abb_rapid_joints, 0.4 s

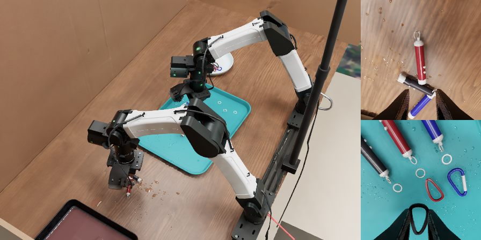R joints 29 121 94 -59 0 -23, 364 -45 65, 5 3 -100, 79 -61 3, 19. L joints 12 121 97 -64 0 -100, 406 336 73, 3 0 -100, 93 36 3, 27. Camera -74 849 1120, 32 -57 -76, -87 -49 0
T_ROB_R: MoveAbsJ [29.3,120.7,93.8,-59.5,-0.5,-23.0], vmax, fine, tool0;
T_ROB_R: g_MoveTo 19.4;
T_ROB_L: MoveAbsJ [12.2,121.4,97.1,-63.6,-0.2,-99.6], vmax, fine, tool0;
T_ROB_L: g_MoveTo 27.4;

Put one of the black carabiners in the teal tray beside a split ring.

T_ROB_R: MoveAbsJ [30.3,123.2,89.0,-55.4,-0.1,-30.5], vmax, fine, tool0;
T_ROB_R: g_MoveTo 13.1;
T_ROB_L: MoveAbsJ [13.1,124.5,97.3,-62.4,-0.3,-101.2], vmax, fine, tool0;
T_ROB_L: g_MoveTo 27.5;
